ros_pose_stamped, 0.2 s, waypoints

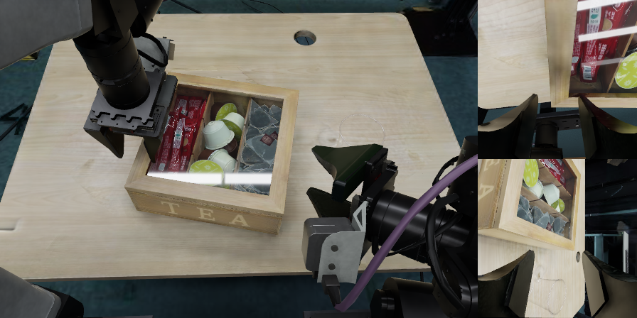R 172 -113 160, 55 76 -34, 53 -1 85, 56. L 248 127 112, 8 -2 -100, -20 -98 1, 47. Camera -44 -5 557, 52 -3 -85, -3 -100 1
right_pose: {position: {x: 0.1723, y: -0.1129, z: 0.1599}, orientation: {x: 0.418, y: 0.703, z: 0.573, w: 0.053}}
right_gripper: {position: 0.0560}
left_pose: {position: {x: 0.2477, y: 0.1267, z: 0.1118}, orientation: {x: 0.994, y: -0.101, z: 0.041, w: 0.007}}
left_gripper: {position: 0.0468}

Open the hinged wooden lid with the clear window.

right_pose: {position: {x: 0.1722, y: -0.1130, z: 0.1596}, orientation: {x: 0.420, y: 0.703, z: 0.572, w: 0.054}}
right_gripper: {position: 0.0563}
left_pose: {position: {x: 0.2459, y: 0.1265, z: 0.1020}, orientation: {x: 0.995, y: -0.101, z: 0.028, w: 0.004}}
left_gripper: {position: 0.0459}
